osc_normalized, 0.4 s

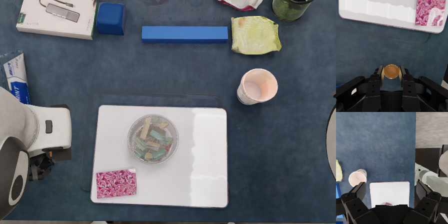R 328 -251 306, -2 -1 -100, -100 -1 2, 85. L 307 238 62, 0 1 -100, -99 -17 0, 27. Camera 192 -13 781, 28 2 -96, 6 -100 0

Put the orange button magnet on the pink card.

[0.000, 0.000, 0.000, 0.000, 0.000, 0.000, -1.00, -0.076, -0.207, -0.009, 0.002, 0.004, -0.001, 1.00]
